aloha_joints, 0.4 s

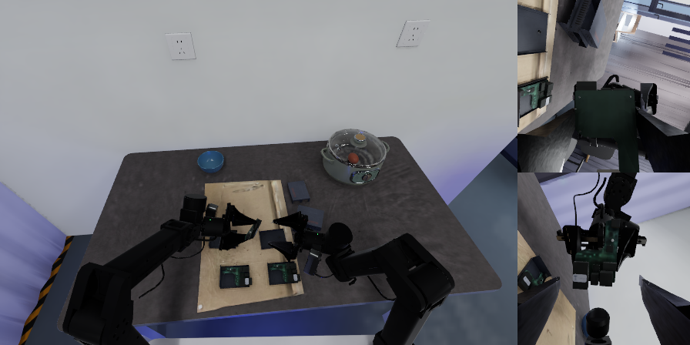R joints 23 101 32 80 -54 -66, 310 -33 171, 24 97 9, 29 -16 94, 85. L joints -17 94 60 -5 65 -64, 324 37 171, 1 -97 -26, 27 -25 93, 61. Camera -43 28 837, 67 -3 -74, -6 -100 -1
[-0.291, 1.649, 1.046, -0.088, 1.138, -1.120, 0.67, 0.393, 1.770, 0.562, 1.388, -0.945, -1.149, 0.93]

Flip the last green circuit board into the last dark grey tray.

[-0.286, 1.594, 0.974, 0.041, 1.189, -1.250, 0.22, 0.393, 1.770, 0.562, 1.388, -0.945, -1.149, 0.95]
